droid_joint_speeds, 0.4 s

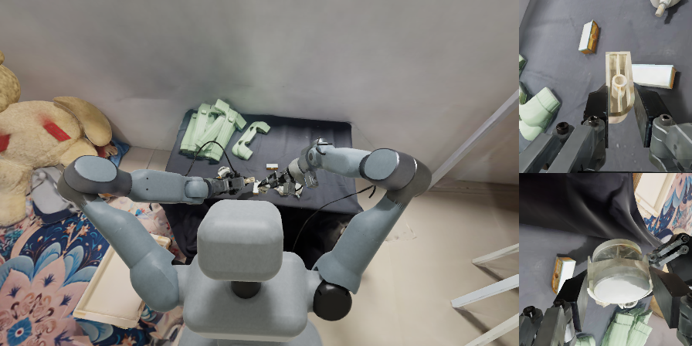R joints -104 -65 47 100 -25 36 32, 445 -28 136, -3 72 -69, -30 66 69, 50. L joints -70 -51 126 -122 -68 0 -12, 501 47 91, 56 -57 -60, -81 -21 -55, 19. Camera -165 -42 1115, 57 3 -82, 4 -100 0

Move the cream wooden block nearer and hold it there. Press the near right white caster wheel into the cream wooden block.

[-0.09, -0.19, 0.05, -0.02, 0.60, 0.11, -0.05, 0.93, -0.17, -0.03, 0.18, 0.34, 0.57, -0.39, 0.62, 1.00]
